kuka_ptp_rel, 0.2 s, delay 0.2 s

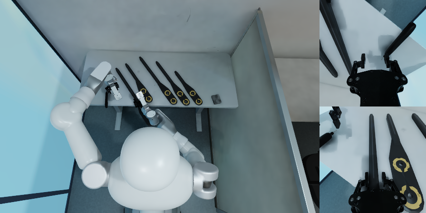R joints 29 0 -52 -78 33 34 -20, 526 149 14, 71 50 -49, 58 -82 0, 33. L joints -106 31 130 -57 -10 -35 -66, 554 312 91, 7 5 -100, -58 82 0, 46. Camera -4 -19 1202, 38 0 -93, 5 -100 2

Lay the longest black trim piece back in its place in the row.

R: PTP_REL {A1 0.53, A2 0.32, A3 -0.90, A4 -0.05, A5 1.36, A6 -0.40, A7 -1.04}
R: GRIP(10.7)
L: GRIP(46.3)
